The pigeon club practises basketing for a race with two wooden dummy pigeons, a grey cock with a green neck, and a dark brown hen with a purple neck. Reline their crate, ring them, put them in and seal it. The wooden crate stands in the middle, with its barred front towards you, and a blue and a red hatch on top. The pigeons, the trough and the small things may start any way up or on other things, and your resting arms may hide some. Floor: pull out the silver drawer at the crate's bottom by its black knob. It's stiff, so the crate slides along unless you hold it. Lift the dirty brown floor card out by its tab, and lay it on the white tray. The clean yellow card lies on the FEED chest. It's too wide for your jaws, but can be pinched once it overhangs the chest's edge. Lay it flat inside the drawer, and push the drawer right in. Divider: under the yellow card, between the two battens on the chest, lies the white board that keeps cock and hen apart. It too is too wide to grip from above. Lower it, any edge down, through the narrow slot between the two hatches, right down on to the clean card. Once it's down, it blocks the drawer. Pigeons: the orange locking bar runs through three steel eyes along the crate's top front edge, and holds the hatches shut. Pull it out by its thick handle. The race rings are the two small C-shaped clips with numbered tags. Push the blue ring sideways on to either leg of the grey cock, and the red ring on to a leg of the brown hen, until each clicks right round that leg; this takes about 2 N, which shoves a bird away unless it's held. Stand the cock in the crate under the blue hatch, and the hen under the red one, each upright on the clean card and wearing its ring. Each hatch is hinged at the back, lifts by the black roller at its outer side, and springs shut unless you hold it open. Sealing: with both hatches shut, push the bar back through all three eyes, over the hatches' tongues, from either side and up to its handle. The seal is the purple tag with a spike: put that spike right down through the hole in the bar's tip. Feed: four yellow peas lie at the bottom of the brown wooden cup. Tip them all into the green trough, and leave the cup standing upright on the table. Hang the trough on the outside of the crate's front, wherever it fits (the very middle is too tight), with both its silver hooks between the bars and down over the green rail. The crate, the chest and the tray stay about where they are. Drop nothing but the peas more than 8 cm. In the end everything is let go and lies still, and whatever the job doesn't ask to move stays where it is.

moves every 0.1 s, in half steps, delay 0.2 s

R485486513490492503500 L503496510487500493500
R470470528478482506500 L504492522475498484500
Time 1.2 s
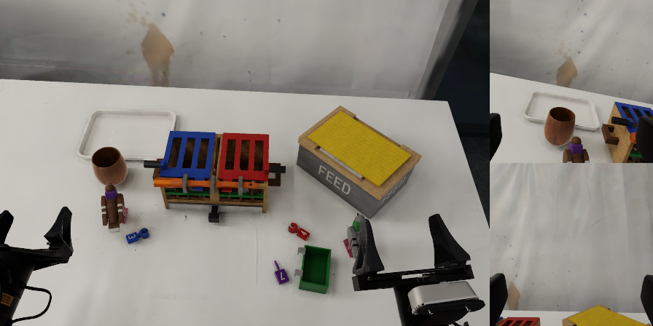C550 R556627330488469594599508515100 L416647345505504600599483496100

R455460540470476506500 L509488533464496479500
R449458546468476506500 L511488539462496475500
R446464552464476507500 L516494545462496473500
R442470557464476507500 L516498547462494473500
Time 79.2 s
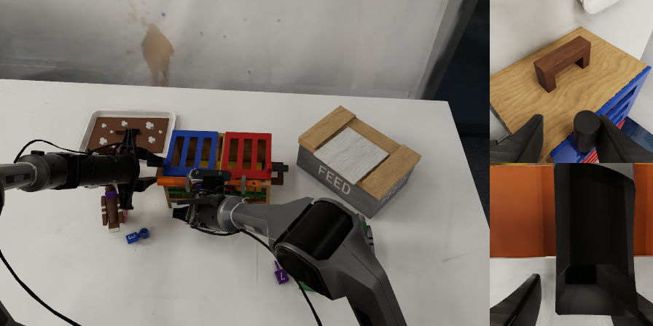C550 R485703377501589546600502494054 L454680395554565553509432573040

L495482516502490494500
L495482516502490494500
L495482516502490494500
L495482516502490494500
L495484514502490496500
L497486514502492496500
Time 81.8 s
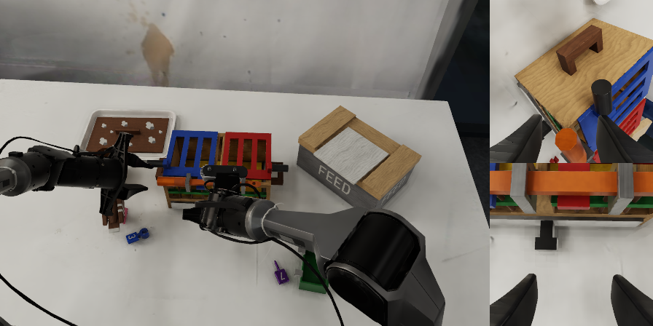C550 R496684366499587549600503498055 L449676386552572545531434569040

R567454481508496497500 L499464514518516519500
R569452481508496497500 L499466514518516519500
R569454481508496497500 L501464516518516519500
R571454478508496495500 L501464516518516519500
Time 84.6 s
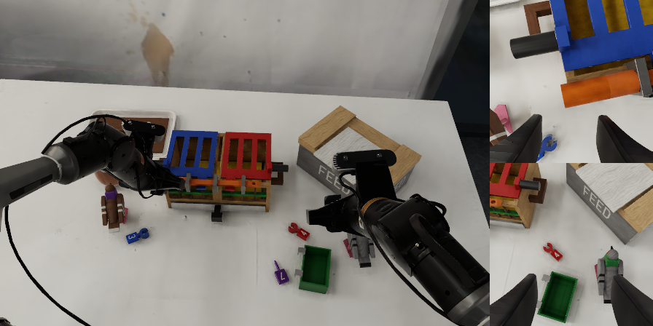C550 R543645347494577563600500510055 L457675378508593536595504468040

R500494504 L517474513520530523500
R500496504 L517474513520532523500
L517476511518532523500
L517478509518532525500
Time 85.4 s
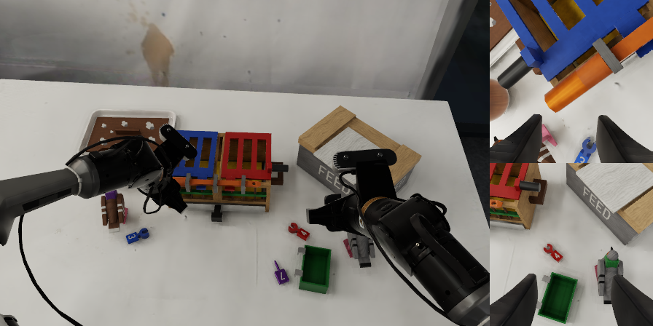C550 R543645347494577564600500510055 L460673377493587549567540438040

L516484505514532523500
L516484503514532525500
L516484503514532525500
L516484503514532525500
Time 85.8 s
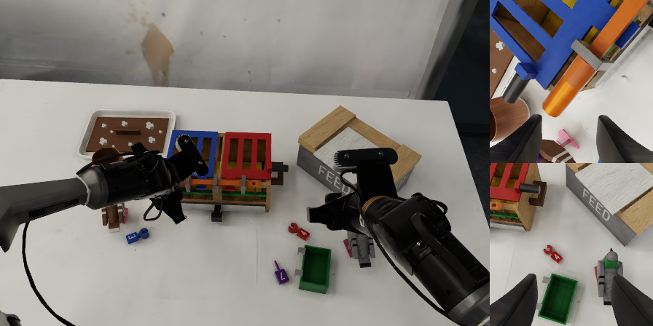C550 R543644348494577564600500509055 L461673376489582556545554429040

L516486503514532523500
L516486501514532523500
L516486501514532523500
L518486501514532523500
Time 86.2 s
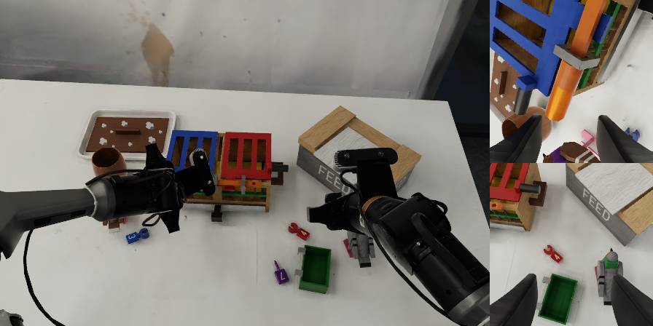C550 R543644348494577564600500509055 L462672375486577563520564426040

L518486501514532525500
L514488503509520513500
L510488505506508504500
L508488505
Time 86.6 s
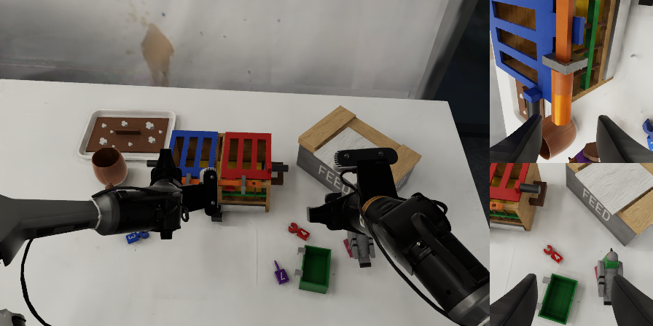C550 R543644348494577564600500509055 L464672374486570570495570429040

L506490504501500492500
L506490504501498492500
L508490505501498492500
L508488505501498490500
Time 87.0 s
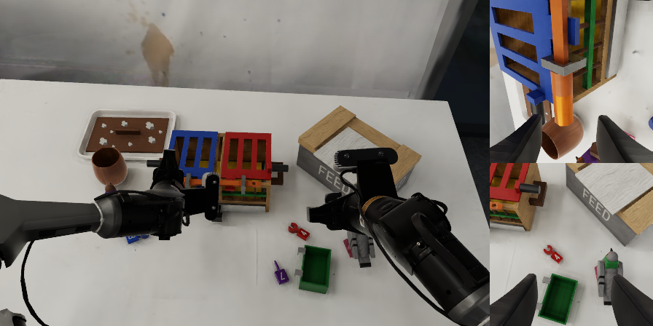C550 R543644348494577564600500509055 L464672374485570570492570429040

L508488505501498490500
L508488505501498490500
L508488505501498490500
L508488505501498490500
L510488503501500490500
L510488503501500490500
L509500517501498490500
L508512529501498490500
L507522542501498490500
L508526548501496490500
L509518541503498490500
L511512533503498490500
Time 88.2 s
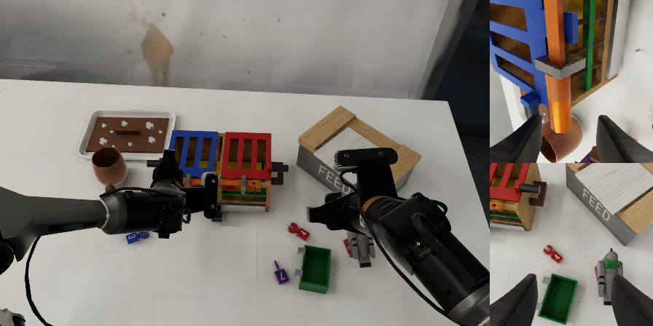C550 R543644348494577564600500509055 L463677378484570569492569428040

L510506527503498490500
L510504527503500488500
L512498521503500488500
L511494515503500490500
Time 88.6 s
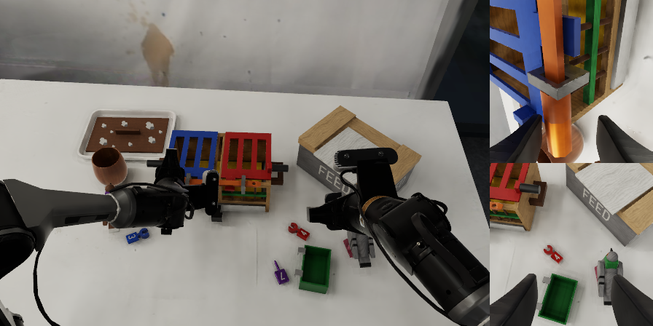C550 R543644348494577564600500509055 L462680382484570569493569428040

L511492511503498490460
L511492509501498490460
L511496507501498490476
L508502501499500492482
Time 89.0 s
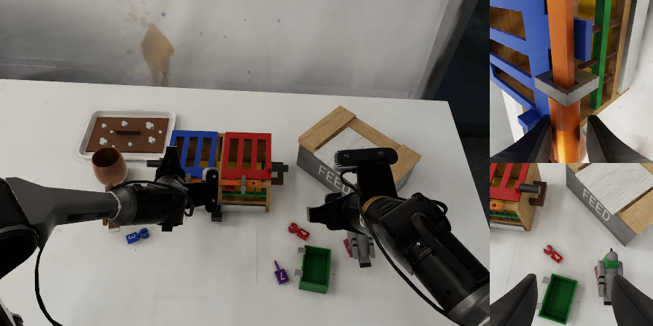C550 R543644348494577564600500509055 L463679384484569571494571430019

L508500501499500492482
L510500501499500492483
L488502501499500492490
L466502503499500492490
L438502505498500494490
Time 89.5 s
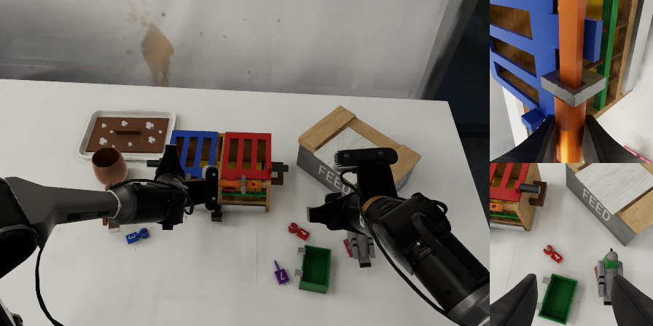C550 R543644348494577564600500509055 L463679384485569571495571430019

L418502504
L432502503
L430502501
L424500502
